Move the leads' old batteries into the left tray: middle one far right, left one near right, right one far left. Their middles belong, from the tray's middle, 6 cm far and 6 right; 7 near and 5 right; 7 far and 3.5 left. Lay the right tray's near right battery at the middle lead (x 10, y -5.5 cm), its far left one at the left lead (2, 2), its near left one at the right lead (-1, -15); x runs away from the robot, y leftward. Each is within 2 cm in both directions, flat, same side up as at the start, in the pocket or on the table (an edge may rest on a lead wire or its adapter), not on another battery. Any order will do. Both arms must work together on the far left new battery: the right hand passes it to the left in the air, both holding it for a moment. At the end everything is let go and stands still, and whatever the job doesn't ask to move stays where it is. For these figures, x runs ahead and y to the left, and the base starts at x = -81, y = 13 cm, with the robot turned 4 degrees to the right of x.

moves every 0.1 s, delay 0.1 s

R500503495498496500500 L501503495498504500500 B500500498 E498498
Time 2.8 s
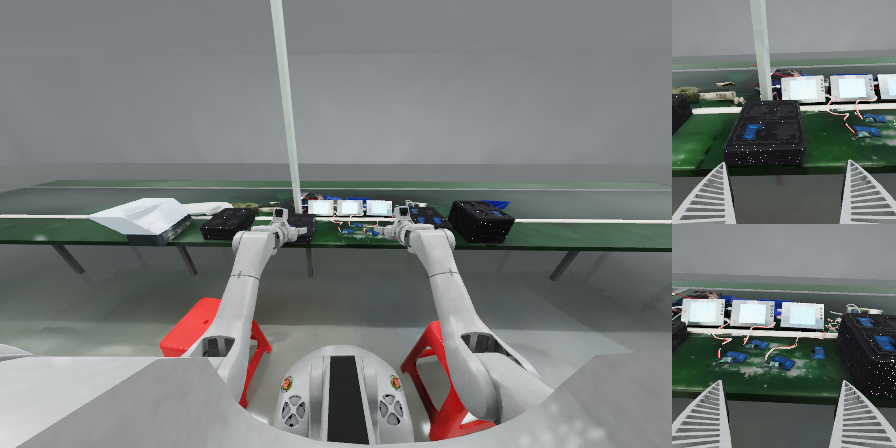C529 R560608446500543590600497501119e553589288 L446608442500543590600501500119e436588286 E500530

R500506490495492500500 L502507490496509500500
R504510484492488499500 L501513483493514501500
R506511481491485498500 L499517480492517502500
R509512477490482497500 L498518478491520504500
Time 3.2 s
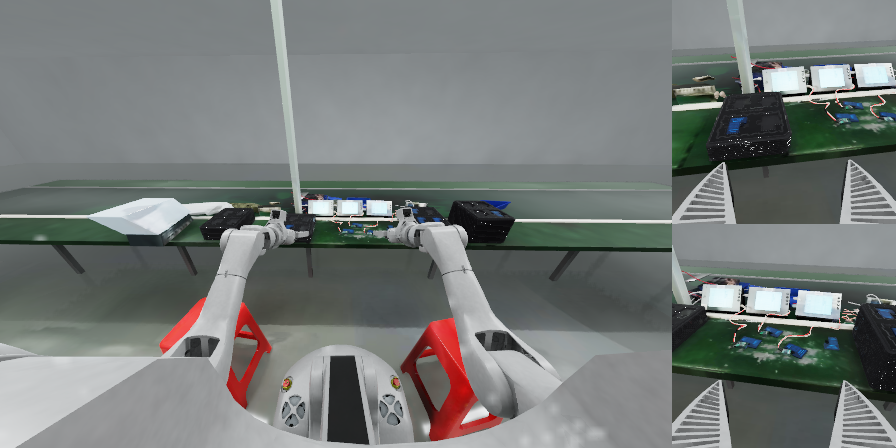C529 R558612441488550586599498515119e562588289 L449611438514548587599500484119e428586285 E500530

R510513475489480496500 L499520476490522505500
R513514475489479495500 L497520476490522506500
R515513475489479494500 L497517478490522506500
R517510477490479493500 L498511483492523506500
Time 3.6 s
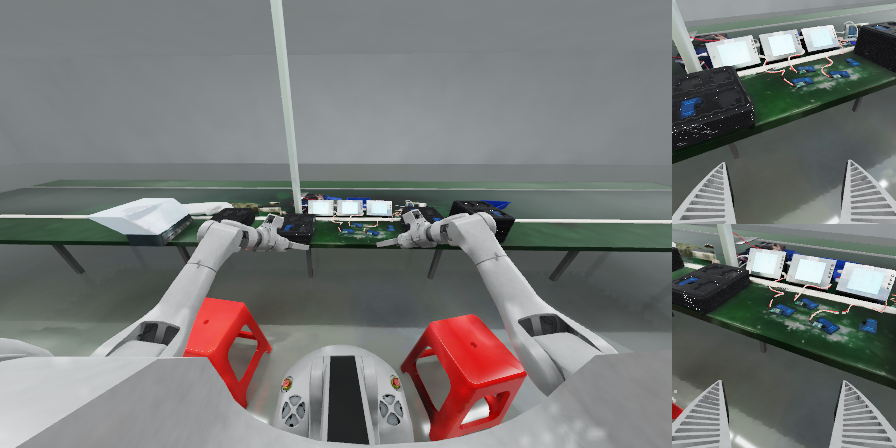C529 R559619430467564570590499544119e583583293 L452621427537561570588500453119e410575288 E500530

R518507479492479493500 L498507485494523507500
R519505481493479492500 L499506487495523508500
R518504481493479492500 L501505488496523508500
R519501483495479492500 L502503490496523508500
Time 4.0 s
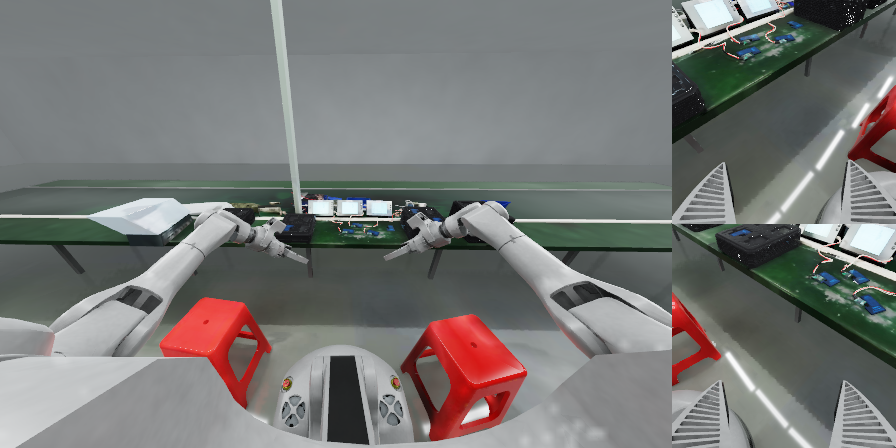C529 R562626419454576547571499570119e598572298 L456628418551572546567499426119e403559297 E500530

R519500484496478492500 L505503490497523509500
R517501484496478491494 L507501491498523509492
R516499485497478491494e506471519 L511501490498524509492e520465533
R515498484498477492492e505471518 L513502491499524509493e526465533
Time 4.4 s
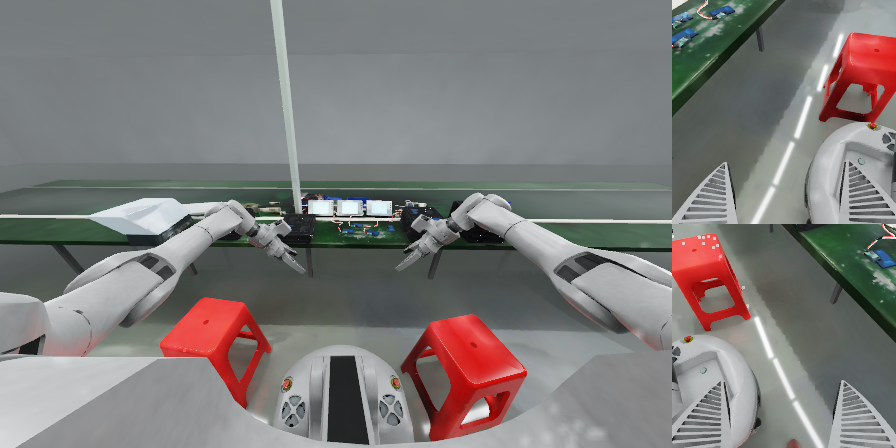C529 R567630409453585525545499589114e602562304 L459634411553582522539499408113e408547309 E500530

R519494487499478492500 L512497494500524509500
R517494487500477492493 L515499493501524509495
R518491489501477492500 L518501491501525509500
R520487493503477492493 L518499493502525509495
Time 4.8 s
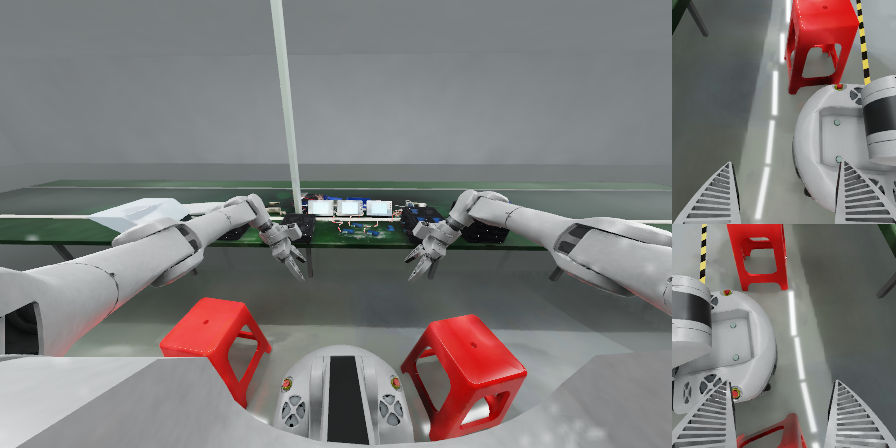C529 R573635399458591505513501599104e604551310 L464639405545589502507499400106e421536321 E500530

R519486494503477492495 L517494498504525509500
R516488492503476493493 L521496496505525509494e548485510
R515488493504475493495 L522500493504525509500
R515490490504475494493 L523500493505525508495
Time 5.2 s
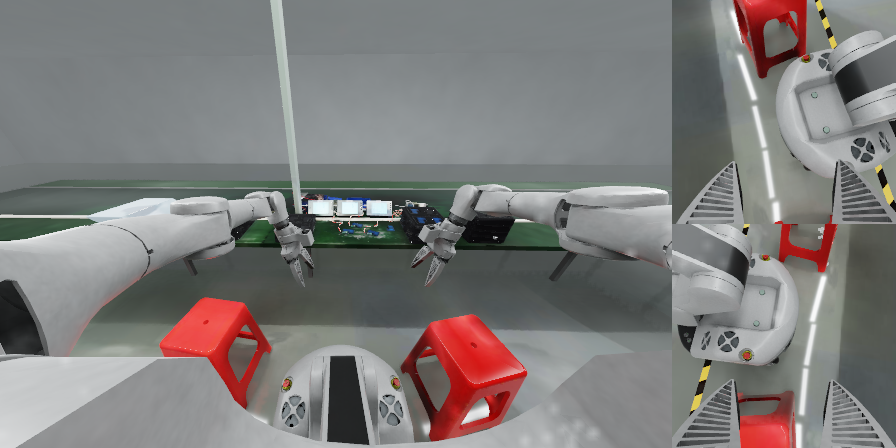C529 R583634392470595494481500598094e605541314 L470641400530595492473500404099e441528329 E500530

R516492488503476494495 L521504490505526509500
R520494486504475494492 L520505489505526509495
R520494486504475494495 L523504490506525508500
R521495485504475495493 L522504491507525507495
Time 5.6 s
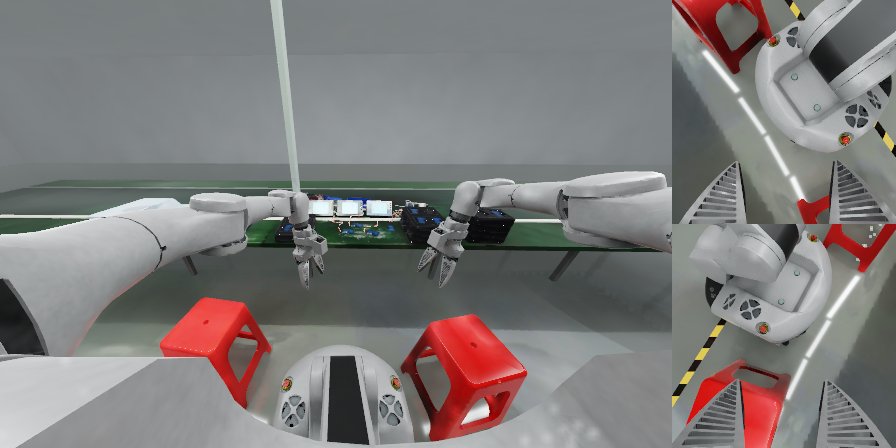C529 R590632386481598490449499586083e606536315 L479643396514599490441500419093e448526329 E500530

R521495486504475496495 L518504492508524507500
R523494485504475497491e512481494 L518503493509523506494
R523493485504476497495e513478493 L519502493509523506500e500482501
R522485492506475498493 L519502494509523505500e504480501
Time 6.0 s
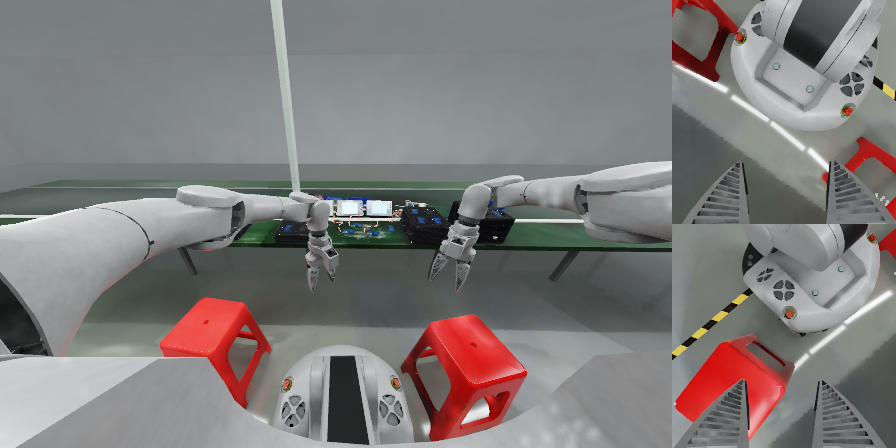C529 R601632379491599490423500563072e610532312 L487646391502600498417500444086e444523329 E500530

R522487490505475498500 L523498497511523504500
R524489486504475499500 L523499496511523503500
R524488487504475500500 L522501495511523502500
R525489485503476500500 L522501496511523502500
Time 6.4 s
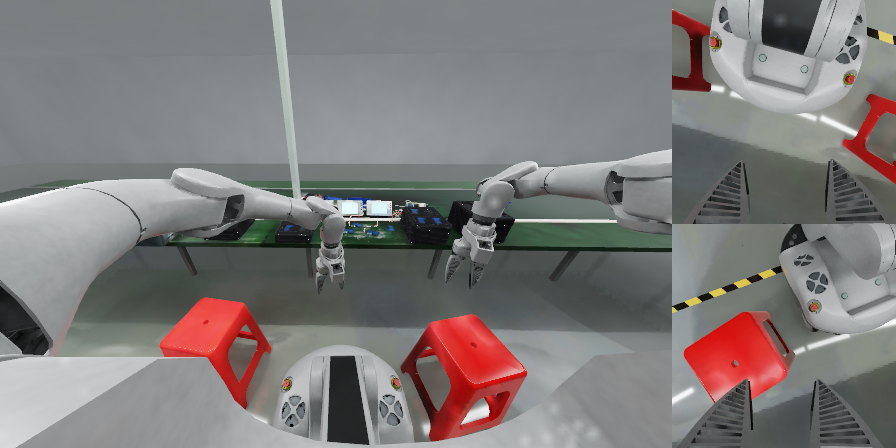C529 R612628376498600496405499532066e615526309 L495648388497599512403500475085e445518330 E500530

R525490483502476500500 L523501495511523501500
R522491484501479501500 L521500496509520500500
R520484492503479501500e513472484 L517500497508517499500
R516483496503482501500e512478484 L513499499507512499500
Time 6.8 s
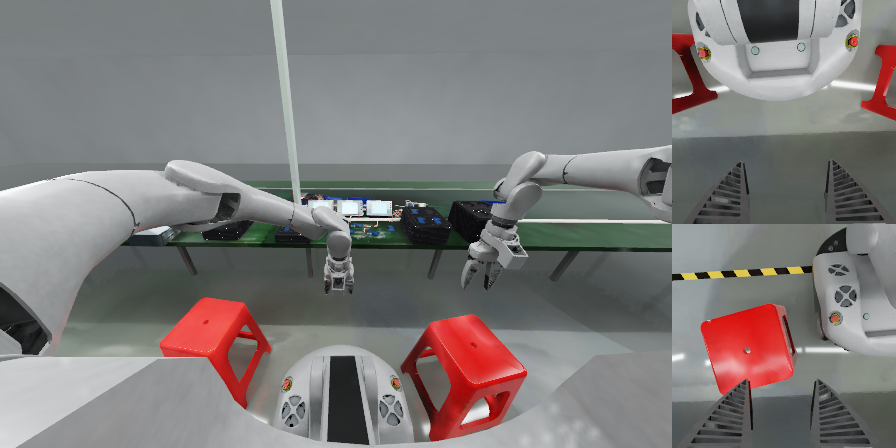C529 R622626371500600497400500504066e619522305 L504649385502597526400500507085e444515330 E500530

R511486499503486502500 L510499499505509499500
R504490503503492502500 L507499501503505499500
R501495501501496501500 L503499501502503499500
R501498501e500490499 L501499502
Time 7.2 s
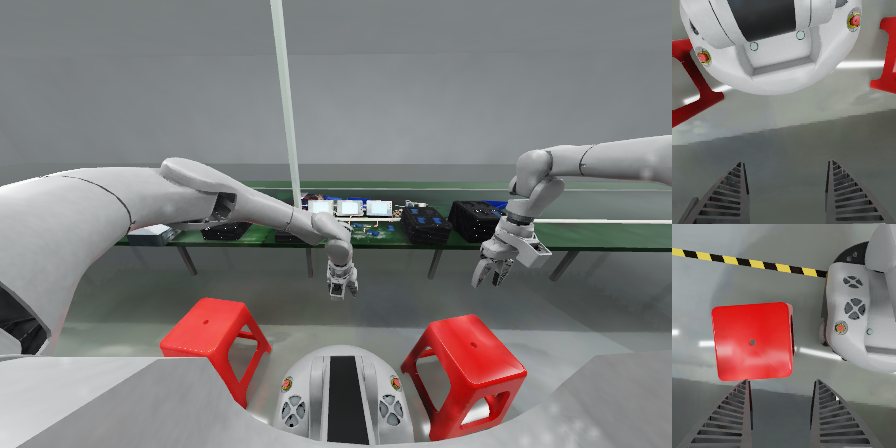C529 R627622369499600500401499487066e622516301 L507649384506595531402500518085e442515330 E500530

Re500491499 L500498503
R498494508 L500498503
R498497504 L500498503
R498498503 L500499503
